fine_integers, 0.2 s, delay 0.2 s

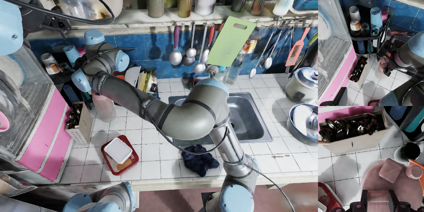R 531 288 305, 3 25 -97, 99 -15 -1, 32. L 348 284 692, 52 25 -82, 43 -90 0, 88. Camera -105 -18 934, 63 -1 -77, -4 -100 -2
53148,28801,30491,-22379,-19315,-2799,3154,34836,28412,69206,-28048,-6274,-8837,8760

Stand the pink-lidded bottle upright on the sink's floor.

52325,17618,33702,-24479,-16990,-3157,3,34841,28418,69200,-28037,-6289,-8843,8760
